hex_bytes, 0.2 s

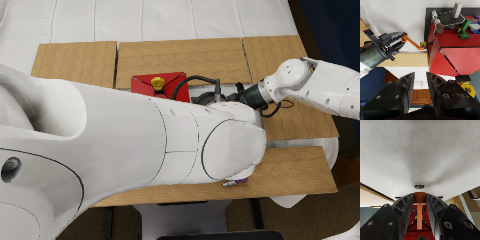R 136 669 353, -70 71 -6, 8 0 -100, 26. L 61 495 310, -6 68 73, -100 1 -10, 25. Camera 735, 0 90 44, 100 0 0

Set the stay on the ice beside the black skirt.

8237FF827800800800FFF800800800800800800B10
